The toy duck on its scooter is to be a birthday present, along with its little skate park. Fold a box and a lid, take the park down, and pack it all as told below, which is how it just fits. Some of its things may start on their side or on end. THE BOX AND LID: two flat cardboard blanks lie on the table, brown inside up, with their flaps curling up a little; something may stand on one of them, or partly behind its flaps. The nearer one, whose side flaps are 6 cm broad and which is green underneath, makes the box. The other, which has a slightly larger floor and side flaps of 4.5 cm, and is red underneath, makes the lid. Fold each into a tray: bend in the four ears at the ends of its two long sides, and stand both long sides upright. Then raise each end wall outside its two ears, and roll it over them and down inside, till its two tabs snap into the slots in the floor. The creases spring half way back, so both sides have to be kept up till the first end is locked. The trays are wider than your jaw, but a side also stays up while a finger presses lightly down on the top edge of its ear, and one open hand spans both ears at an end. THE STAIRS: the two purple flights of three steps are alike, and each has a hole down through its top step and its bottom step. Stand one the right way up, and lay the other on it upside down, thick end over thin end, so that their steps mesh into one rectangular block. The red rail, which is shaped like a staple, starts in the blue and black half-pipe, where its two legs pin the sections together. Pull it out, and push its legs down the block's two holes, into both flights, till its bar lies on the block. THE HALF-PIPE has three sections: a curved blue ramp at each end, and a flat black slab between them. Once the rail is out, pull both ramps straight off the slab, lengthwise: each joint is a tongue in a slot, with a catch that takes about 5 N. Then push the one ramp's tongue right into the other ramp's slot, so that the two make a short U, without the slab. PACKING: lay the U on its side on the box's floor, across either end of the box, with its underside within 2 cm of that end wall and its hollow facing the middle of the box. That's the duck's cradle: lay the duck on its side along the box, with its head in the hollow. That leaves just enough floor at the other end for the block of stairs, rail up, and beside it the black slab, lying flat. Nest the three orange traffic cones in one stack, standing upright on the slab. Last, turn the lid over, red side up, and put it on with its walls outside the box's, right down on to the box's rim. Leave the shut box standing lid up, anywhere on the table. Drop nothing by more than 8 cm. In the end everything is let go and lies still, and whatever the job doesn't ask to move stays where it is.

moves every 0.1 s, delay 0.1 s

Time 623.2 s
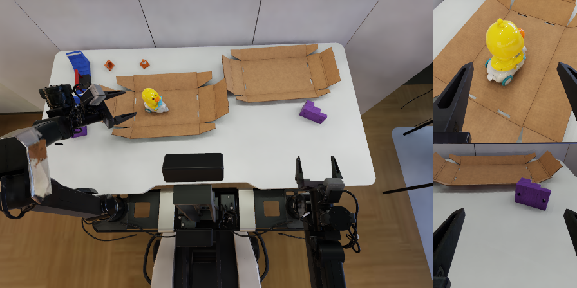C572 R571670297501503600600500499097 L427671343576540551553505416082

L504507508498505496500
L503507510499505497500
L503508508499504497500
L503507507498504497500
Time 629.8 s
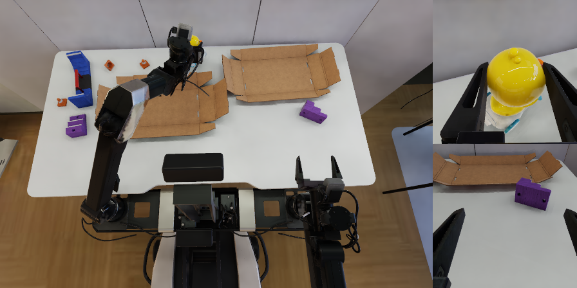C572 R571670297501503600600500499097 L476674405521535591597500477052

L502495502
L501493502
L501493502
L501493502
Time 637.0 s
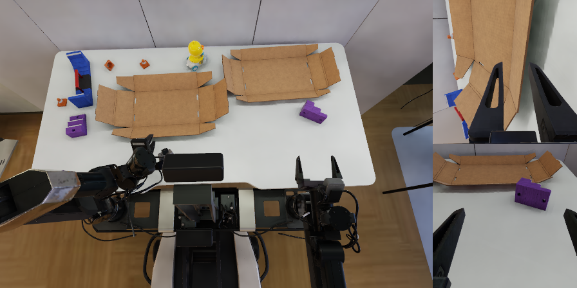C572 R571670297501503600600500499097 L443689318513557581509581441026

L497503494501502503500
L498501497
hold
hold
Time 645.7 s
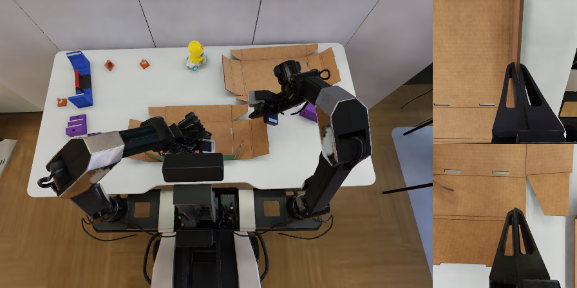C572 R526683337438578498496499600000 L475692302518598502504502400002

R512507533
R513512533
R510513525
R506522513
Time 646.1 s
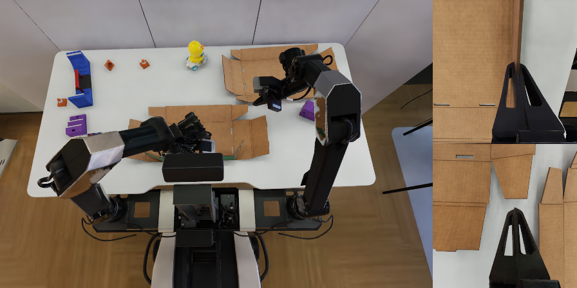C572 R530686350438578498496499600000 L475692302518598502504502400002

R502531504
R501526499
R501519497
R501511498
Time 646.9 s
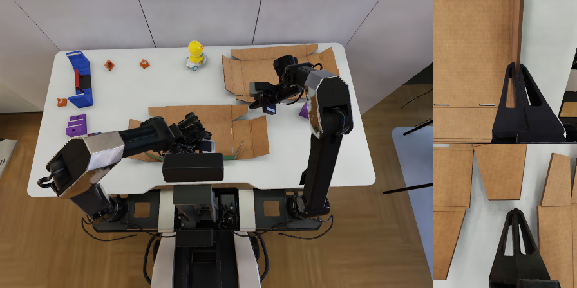C572 R527698352438578499497499600000 L475692302518598502504502400002

R483495492
R489486490
R489480490
R487480491
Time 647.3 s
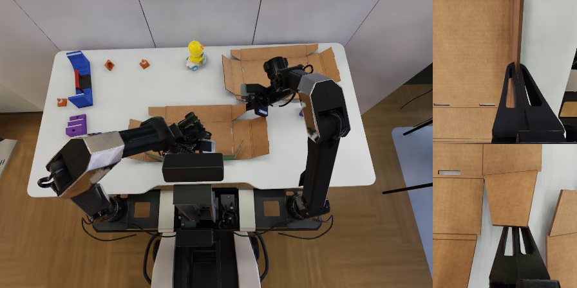C572 R520696348438578498497500600000 L475692302518598502504502400002

R483484493
R481487495
R487492497
R500490499501499507540
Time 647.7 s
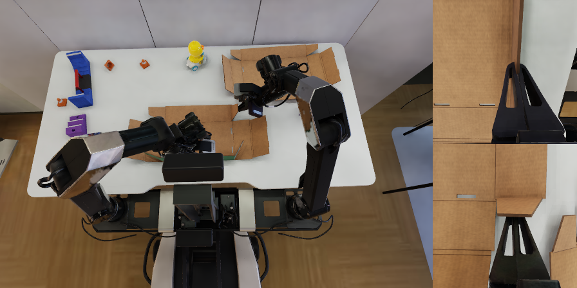C572 R515690346438578498497500600000 L475692302518598502504502400002

R512486501500500514540
R511482502499502516540
R504481502499502516540
R499488500500500509536
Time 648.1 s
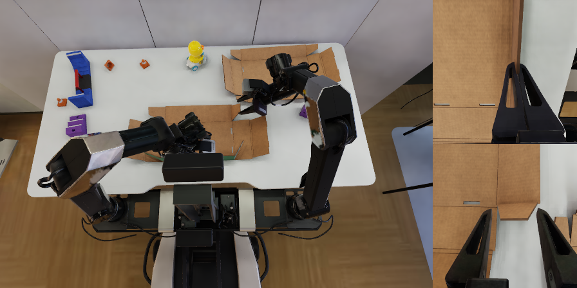C572 R516684346424565497496500600051 L475692302518598502504502400002

R501497500500501502521
R502501500500501500507
hold
hold
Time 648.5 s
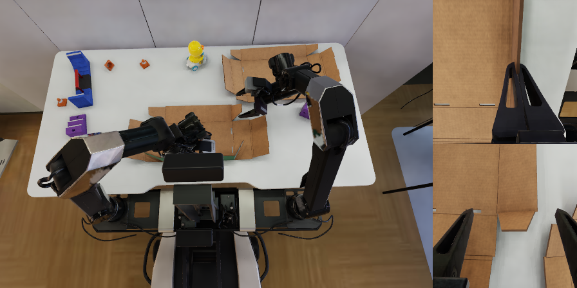C572 R515682346421561497496500600080 L475692302518598502504502400002

hold
hold
hold
hold
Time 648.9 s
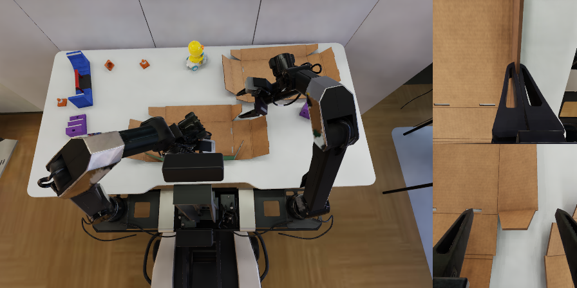C572 R516682346421561497496500600080 L475692302518598502504502400002

hold
R493493501500500507500
R487486502499500513500
R483487501499500516500
R480491500500500516500
R478497498500499516500
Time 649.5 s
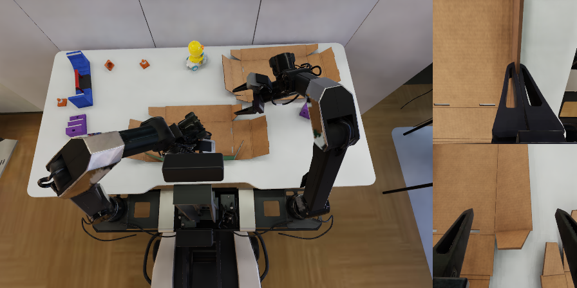C572 R511677347411546498498501600080 L475692302518598502504502400002

R476499497500499516500
R488517497500499509500
R500533495
R506538497
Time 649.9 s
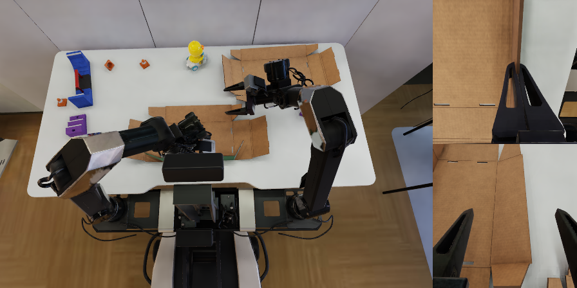C572 R504679347405530498497498600080 L475692302518598502504502400002

R507534499
R505522500
R503515499
R501511491
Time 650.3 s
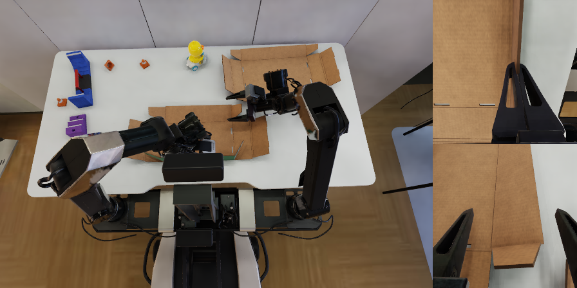C572 R507690346405531497497500600080 L475692302518598502504502400002

R500511483
R500504478
R499493478
R498488478
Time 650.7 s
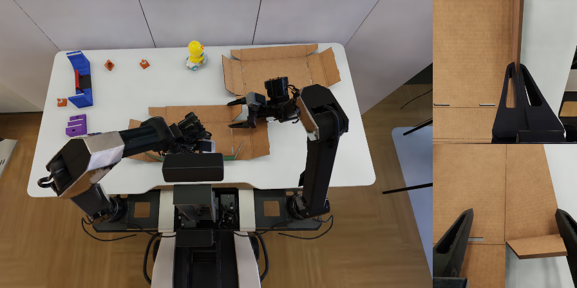C572 R508692341405530498498500600080 L475692302518598502504501400002

R498489476
R498494474
R498497472
R498501472
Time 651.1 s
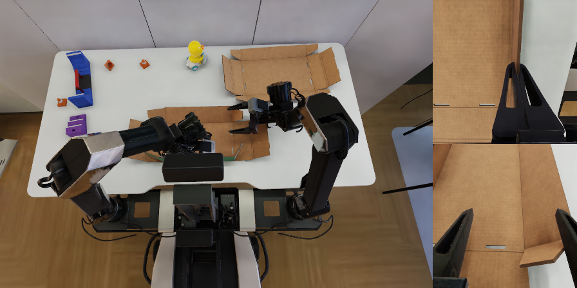C572 R508687334404529499498498600080 L475692302518598502503501400003

R499505471497499499500
R499507476497499499500
R499508482496499499500
R499509486497500499500
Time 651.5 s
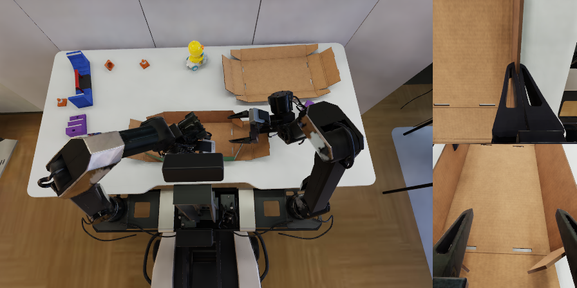C572 R508687325404529498497497600080 L475692302518598502503501400002

R500509486497500498500
R491509489496500498493
R482508494497500498493
R477510494498499499494
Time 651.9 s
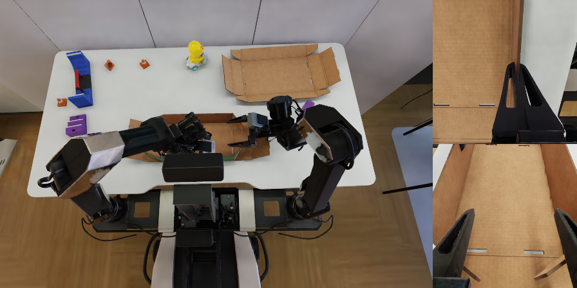C572 R506688322404529498498498600076 L475692302518598502503501400003

R478510495
R483509495
R486509496497499498500
R489510497497500498500
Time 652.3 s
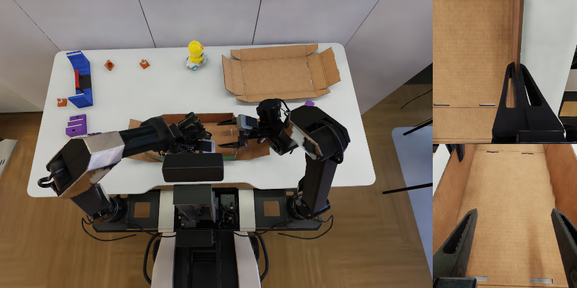C572 R498688321404528498497497600072 L475692302518598502504501400002

R490510498497500498500
R493510499497500498500
R493511498497500498492
R492511499497500498492
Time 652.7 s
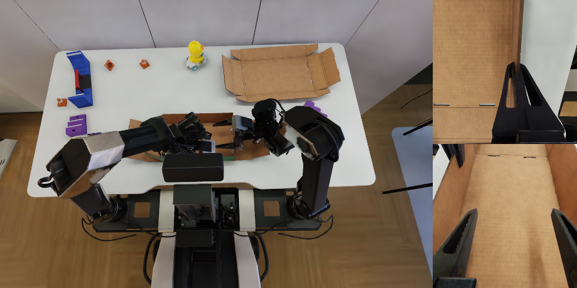C572 R495689321404528497496497600070 L475692302518598502504501400002

R494510498497500498500
R497509497498501498500
R499508496498501498500
R500507496497500498500
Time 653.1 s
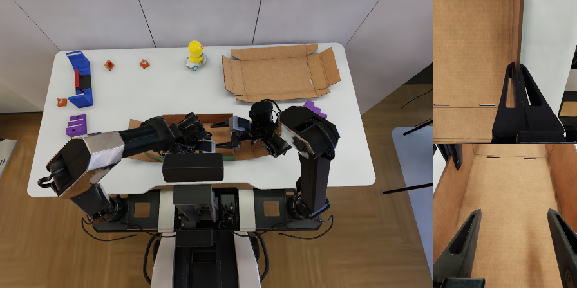C572 R493689321404528498497497600064 L475692302518598502504501400002

R500507495497499498500
R500507495497499498500
R500507496497500498500
R500507496497500498500
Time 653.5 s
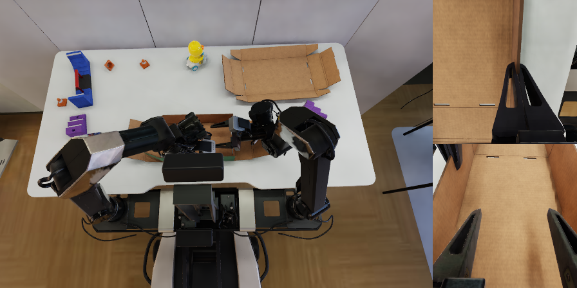C572 R493690320404528498497497600064 L475692302518598502504501400002

R500507496497499498500
R500507496497499498500
R500506497497500498500
R500506497
R500506497
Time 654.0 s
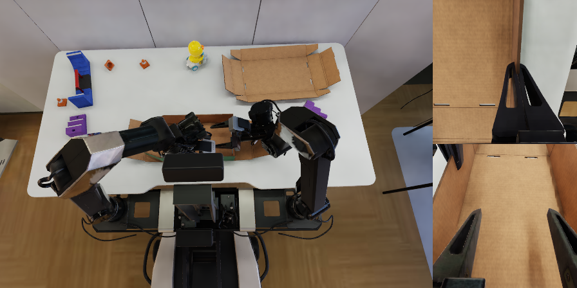C572 R493690320404529498497498600064 L475692302518598502504501400002

R500506497 L500500500500500500526
R500506497 L500500500500500500526
R500506497 L500500500500500500518
R500506497
R500506497
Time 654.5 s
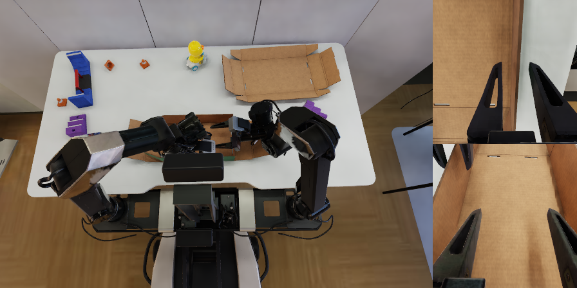C572 R493690320404529498497498600064 L475692302518598502504501400027

R500506497
R500506497
R500506497
R500506497
R500506497 L496478500
R500506497 L492456500
R500506497 L493464508498493497500
R500506497 L494484515495485495500
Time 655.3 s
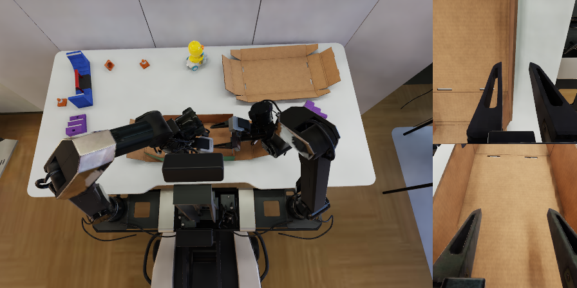C572 R493690320404529498497498600064 L473684302516599501505500400027

R500506497 L490499518493482497500
R500506497 L489501518492483497500
R500506497 L489501517492483497500
R500506497 L488501518493482497500
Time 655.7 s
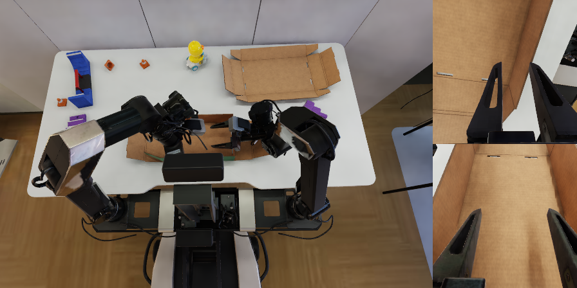C572 R493690320404529498497498600064 L469681308522597496528490404027

R500506497 L488501518493483496500
R500506497 L488500517492483496500
R500506497 L487500517492482496472
R500506497 L487501517493482496472
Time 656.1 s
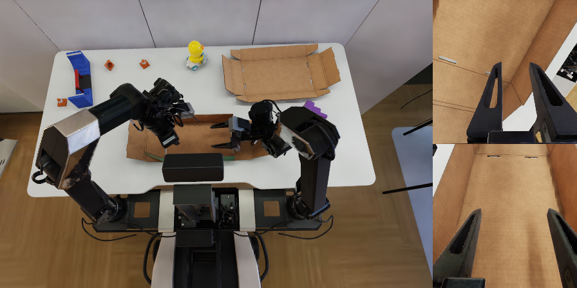C572 R493690320404529498497498600064 L464681315529595492549478416021

R500506497 L486500517493483496486
R500506497 L486499517492483496500
R500506497 L485499517492482496500
R500506497 L485499517493483496500
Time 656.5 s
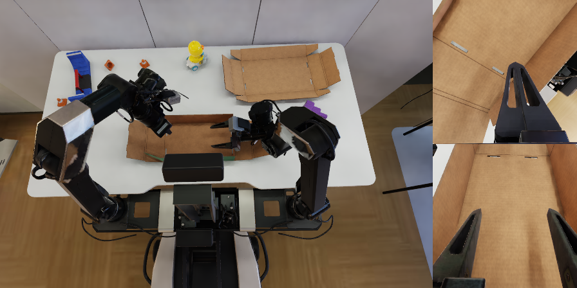C572 R493690320404529498497498600064 L458681321537592491566467433000

R500506497 L485499516493483495500
R500506497 L484498516493483495500
R500506497 L483498516493483495500
R500506497 L483498516493483494500
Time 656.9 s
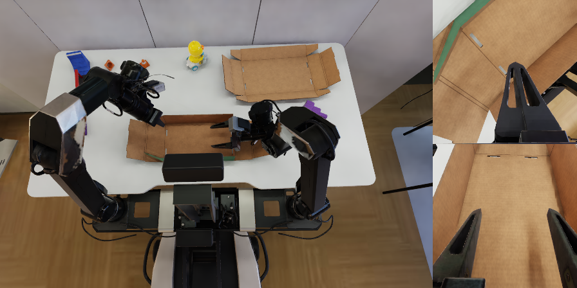C572 R493690320404529498497498600064 L452681327546589492577456454000

R500506497 L482498515493483494500
R500506497 L481498515493483495500
R500506497 L482497513494484495500
R500506497 L485497511495486495500
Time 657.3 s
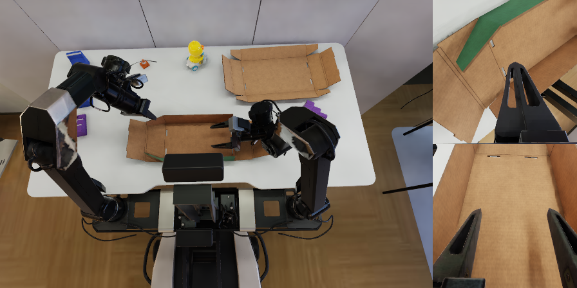C572 R493690320404529498497498600064 L445680332554584495581446477000

R500506497 L488498509496489496500
R500506497 L493499505498494498500
R500506497 L494499504498496498500
R500506497 L495499504498495497500
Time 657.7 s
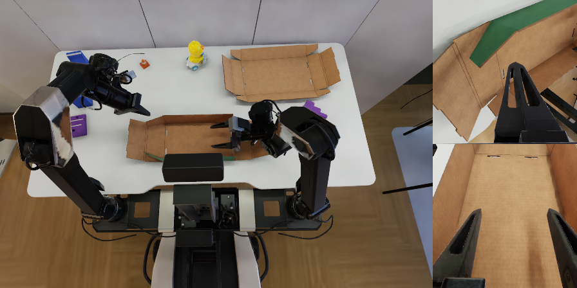C572 R493690320404529498497498600064 L441679335558581499581442490000

R500506497 L493499505497494497500
R500506497 L494499504498495498500
R500506497 L494499504498495498500
R500506497 L494499504498495498500
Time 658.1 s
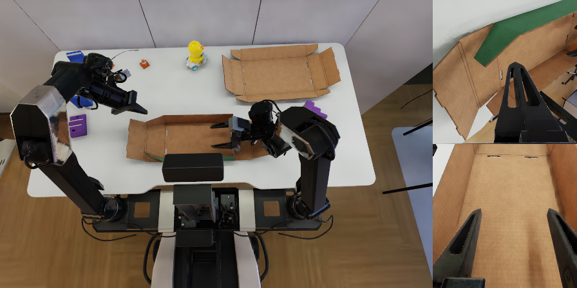C572 R493690320404529498497498600064 L438678337561579501579439498000

R500506497 L495499503498496498500
R500506497 L498500501
R500506497
R500506497
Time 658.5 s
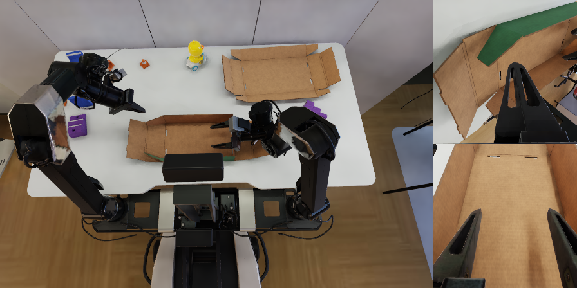C572 R493690320404529498497498600064 L437678337562578502578438502000

R500506497
R500506497
R500506497
R500506497
R500506497
R500505497 L498512502
R500503497 L495524505
R500504497 L500534502
R500503498 L508537500
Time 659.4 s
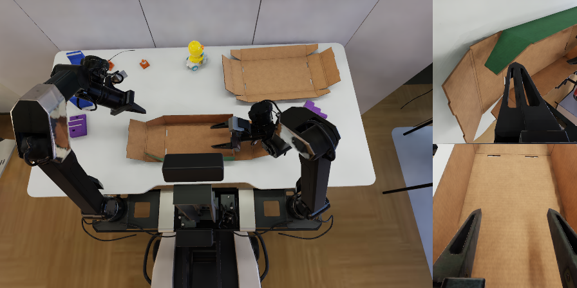C572 R493690320404529498497499600064 L436683339563578503578437502000

R500503499 L509529498
R500504499 L509515487
R500504499 L508504480
R500504499 L511498476
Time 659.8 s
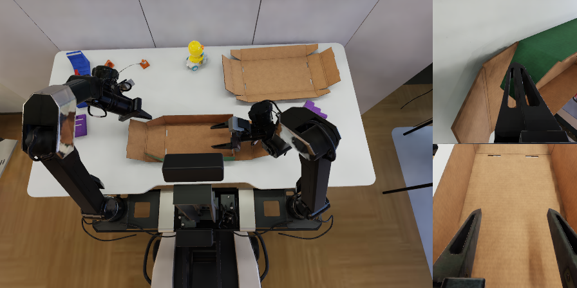C572 R493690320404529498497499600064 L439693337563578502578437504000

R500503499 L513495478
R500503499 L518496481
R500503499 L521497484
R500503499 L508484487
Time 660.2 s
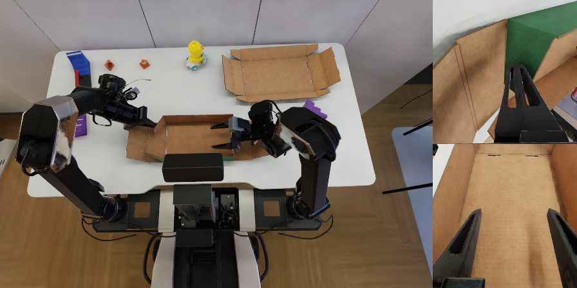C572 R493690320404529498497499600064 L445693330563578502577437505000

R500503499 L493471489
R500503499 L490472496
R500503499 L490483486503499500500
R500503499 L490493471
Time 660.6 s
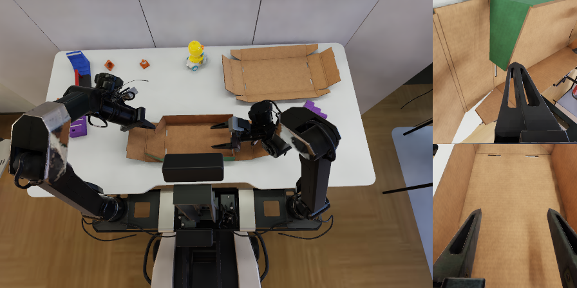C572 R493690320404529498497499600064 L444685325563578501578437504000

R500503499 L490496470
R500503499 L490496470
R500503499 L489498467
R500503499 L491498470
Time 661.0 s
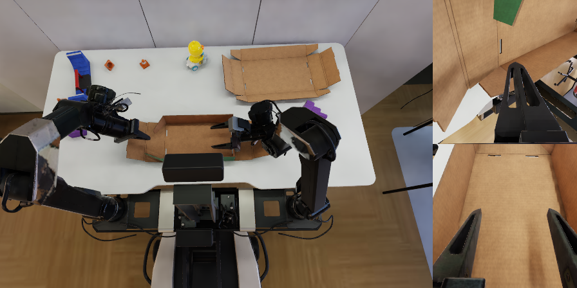C572 R493690320404529498497499600064 L441684314562578502578438504000

R500503499 L491498470
R500503499 L490499466
R500503499 L491500470
R500503499 L501513485
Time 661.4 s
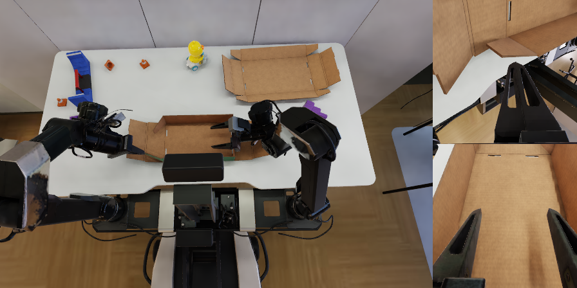C572 R493690320404529498497499600064 L437685302562578501578438504000

R500503499 L509527496
R500503499 L509527497
R500503499 L507515505
R500503499 L507504516
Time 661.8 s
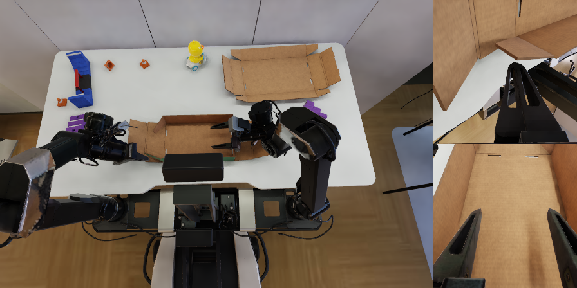C572 R493690320404529498497499600064 L440692300563577503577437503000

R500503499 L511500521
R500503499 L513500521
R500503499 L517500518
R500503499 L520500516
